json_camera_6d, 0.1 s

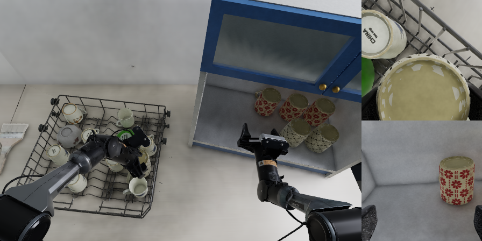R 271 33 794, 7 -75 65, 98 19 11, 99. L -151 140 808, 24 34 91, 60 69 -41, 80. Camera 871, 4 -52 -85
{"right": {"position": [0.271, 0.033, 0.794], "rotation": [0.205, -0.629, -0.750, 0.976, 0.188, 0.109], "gripper": 0.099}, "left": {"position": [-0.151, 0.140, 0.808], "rotation": [0.764, -0.644, 0.037, 0.599, 0.686, -0.413], "gripper": 0.080}}

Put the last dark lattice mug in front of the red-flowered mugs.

{"right": {"position": [0.243, 0.039, 0.782], "rotation": [0.165, -0.648, -0.744, 0.984, 0.052, 0.173], "gripper": 0.099}, "left": {"position": [-0.147, 0.105, 0.769], "rotation": [0.752, -0.660, -0.017, 0.605, 0.699, -0.380], "gripper": 0.064}}
